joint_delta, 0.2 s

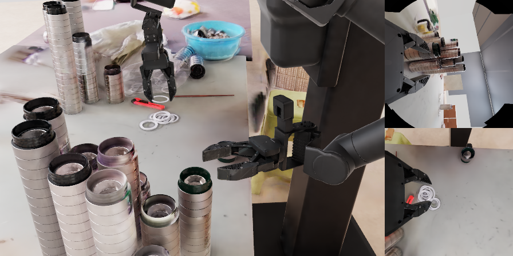R joints 90 -127 -65 -125 -52 61 23, 310 -189 108, -10 9 -99, 99 -6 -10, 56. L joints 54 27 -21 -105 -13 -41 61, 186 272 188, 94 33 2, 33 -94 -12, 76. Camera 255 939 695, -4 -85 -53, -100 4 1

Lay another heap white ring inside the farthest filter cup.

R499493471485474493493493 L486468490499462546491499
